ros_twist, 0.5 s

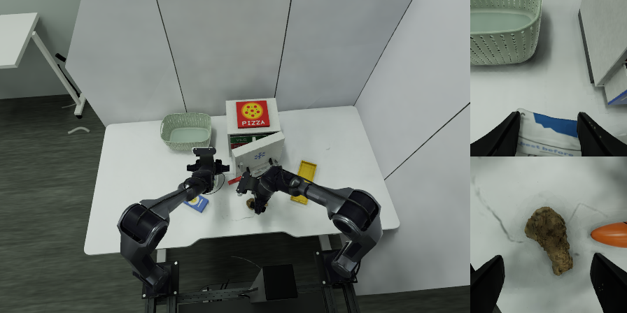R 238 -56 82, 6 15 -99, 93 -38 0, 70. L 392 114 107, 68 -5 -73, -9 -100 -1, 45. Camera -99 32 1038, 48 -1 -88, -7 -100 -2

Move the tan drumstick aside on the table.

right_twist: {linear: {x: 0.000, y: 0.000, z: 0.000}, angular: {x: 0.00, y: 0.00, z: 0.00}}
right_gripper: {position: 0.069}
left_twist: {linear: {x: -0.003, y: 0.001, z: -0.005}, angular: {x: 0.00, y: 0.01, z: 0.01}}
left_gripper: {position: 0.019}
